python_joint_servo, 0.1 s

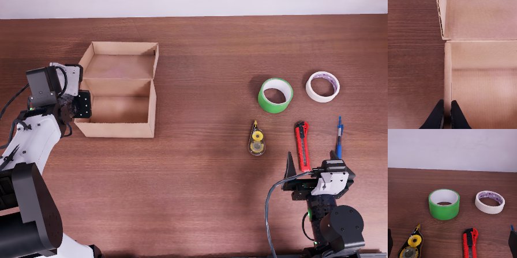R joints 5 0 4 -13 6 -1, 235 -241 175, 99 0 -16, 1 -100 3, 94. L joints 11 101 61 -13 8 12, 435 316 90, 61 -3 -80, -4 -100 1, 5. Camera 31 27 897, 36 -1 -93, -2 -100 0
right.servo_j([0.095, 0.001, 0.064, -0.221, 0.104, -0.015])
right.gripper.move(0.094)
left.servo_j([0.198, 1.771, 1.065, -0.232, 0.148, 0.205])
left.gripper.move(0.005)

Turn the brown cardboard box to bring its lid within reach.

left.servo_j([0.196, 1.738, 1.036, -0.202, 0.112, 0.161])
left.gripper.move(0.000)
